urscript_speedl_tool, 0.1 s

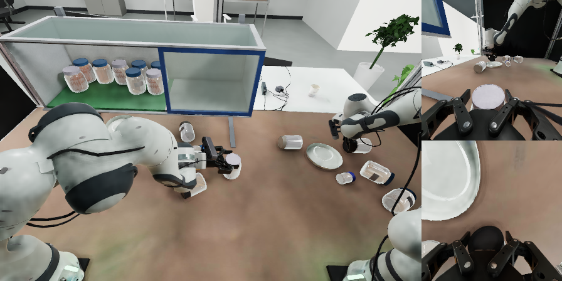R 800 796 778, 37 93 2, 17 -9 98, 88. L 137 720 602, 93 25 25, 26 0 -97, 88. Camera 822, 2 71 71, 100 -3 0

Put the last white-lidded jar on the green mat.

speedl(in_tool([-0.003, 0.001, -0.003, 0.00, 0.00, 0.00]), a=5) # right
rq_move(0) # right
speedl(in_tool([-0.001, -0.020, -0.005, 0.07, -0.03, -0.07]), a=5) # left
rq_move(0) # left
